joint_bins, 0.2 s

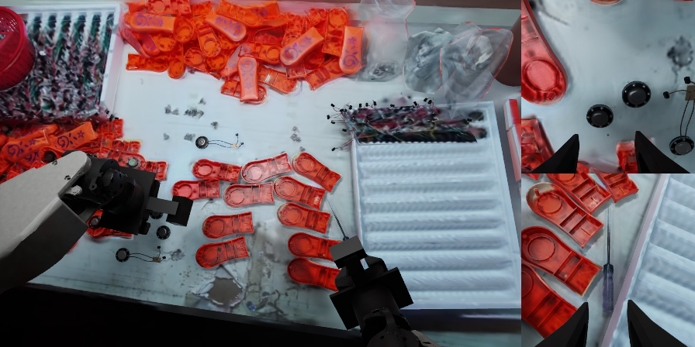R joints -6 -46 52 117 -51 -41 -36, 431 -94 53, 61 23 -76, 49 -86 14, 30. L joints 25 53 -51 -100 -30 32 78, 477 273 43, -1 0 -100, -100 9 1, 44. Camera 358 -39 782, 27 16 -95, 14 -98 -12

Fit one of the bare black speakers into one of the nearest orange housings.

128 129 127 128 129 128 128 85 127 127 127 130 128 127 126 124
